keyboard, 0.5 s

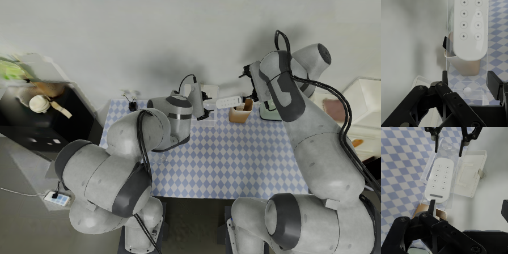R 230 708 583, -47 83 32, -30 -49 82, 88. L 104 846 590, 75 52 42, 14 48 -86, 56. Camera 1136, 1 88 48, 100 -1 0

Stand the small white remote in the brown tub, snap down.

L> a7 r8 w7 q4 l3 x40
